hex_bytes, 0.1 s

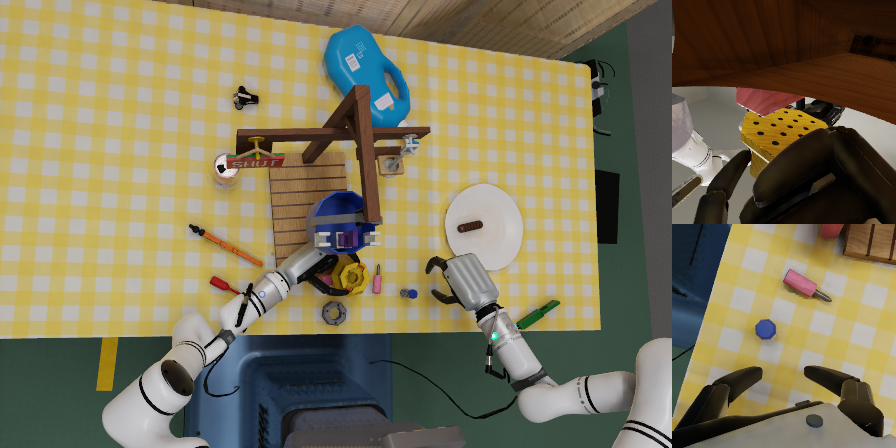R 456 952 -22, -36 93 -10, -27 0 96, 35, tips -7 71 134, -6 128 140, -14 89 85, -32 88 81, -51 93 79. L 268 928 -10, 92 -16 -37, 39 15 91, 58, tips 13 58 135, 15 135 143, 20 86 84, 37 87 77, 56 94 73. Camera 1032, 25 96 10, 97 -25 0

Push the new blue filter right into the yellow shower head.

8417D281380484B7ED988800800800800800800800800800800800800800800800800800800800800800E1F800800800800800800800800800800800800800800800
